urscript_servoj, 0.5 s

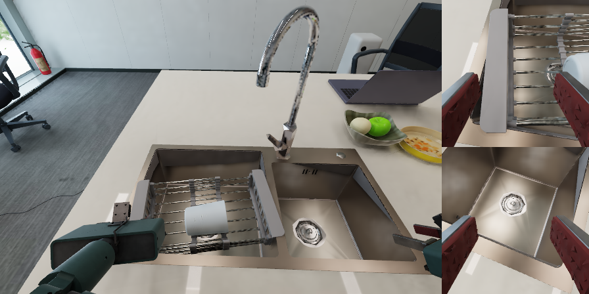R joints 79 35 92 132 -10 -32 -62, 616 -373 122, 61 22 -76, 34 -94 1, 48. L joints -124 -121 156 -123 66 107 -25, 658 189 100, 71 8 -70, 11 -99 -1, 50. Base. Camera 426 1 528, 74 0 -67, 0 -100 0
servoj([1.3796, 0.6178, 1.6004, 2.2961, -0.1799, -0.5508, -1.0801]) # right
rq_move(112) # right
servoj([-2.1694, -2.1196, 2.7157, -2.1463, 1.1500, 1.8754, -0.4390]) # left
rq_move(108) # left
set_base([0.000, 0.000, 0.0000])

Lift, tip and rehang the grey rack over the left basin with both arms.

rq_move(114) # right
rq_move(114) # left
set_base([0.022, 0.013, 0.0000])
